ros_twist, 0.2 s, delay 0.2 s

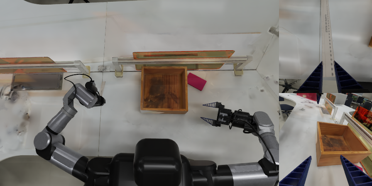R 312 -302 233, 25 91 -34, 96 -17 24, 71. L 357 318 214, 7 0 -100, 12 -99 0, 28. Camera 139 -10 1406, 24 6 -97, 1 -100 -6

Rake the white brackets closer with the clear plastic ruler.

right_twist: {linear: {x: 0.000, y: 0.000, z: 0.000}, angular: {x: 0.00, y: 0.00, z: 0.00}}
right_gripper: {position: 0.072}
left_twist: {linear: {x: -0.139, y: -0.012, z: 0.010}, angular: {x: 0.01, y: 0.12, z: 0.03}}
left_gripper: {position: 0.000}
